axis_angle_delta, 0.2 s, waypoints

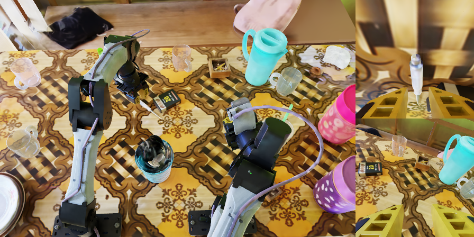R 241 -240 229, 90 10 -42, 22 -94 25, 31. L 441 58 37, -18 -21 -96, 74 -67 0, 23. Camera -121 -70 878, 49 -1 -87, -3 -100 -1

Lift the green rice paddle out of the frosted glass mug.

right position: 0.9 -3.3 -0.7; rotation: 0.66 -0.53 -0.53 8.7; gripper: 3.2
left position: -0.3 0.1 3.6; rotation: 0.12 0.92 0.36 0.6; gripper: 2.4
